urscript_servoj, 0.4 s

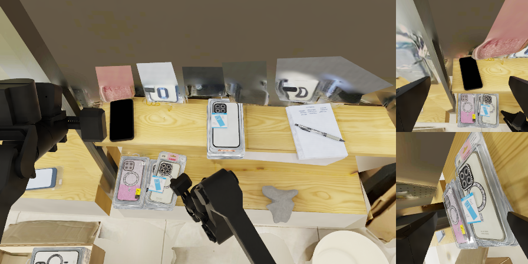R joints 34 159 46 82 -8 83, 344 32 96, 63 59 -51, -34 -38 -86, 78. L joints 0 69 73 -44 1 1, 352 229 543, 77 -1 -64, -2 -100 0, 86. Camera -1 -49 1100, 49 2 -87, 2 -100 -1
servoj([0.5953, 2.7777, 0.8105, 1.4256, -0.1429, 1.4461]) # right
rq_move(24) # right
servoj([0.0074, 1.2101, 1.2774, -0.7601, 0.0144, 0.0210]) # left
rq_move(0) # left

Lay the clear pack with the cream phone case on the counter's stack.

servoj([0.5191, 2.8094, 0.8790, 1.3988, -0.2281, 1.3735]) # right
rq_move(0) # right
